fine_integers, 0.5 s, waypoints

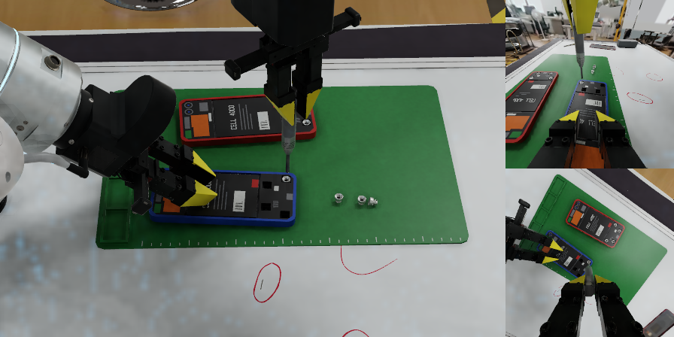R 744 -23 133, -2 -1 -100, 54 -84 -1, 14. L 725 67 46, 7 -74 -67, -100 -9 0, 24. Camera -4 29 846, 68 -1 -73, -2 -100 0
74435,-2322,13317,30155,8757,-382,1393,72494,6701,4555,18127,-16646,8067,2392

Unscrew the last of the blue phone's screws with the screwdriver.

74398,-2287,11196,29779,9875,-259,0,72423,7131,4008,18157,-16625,8067,2430
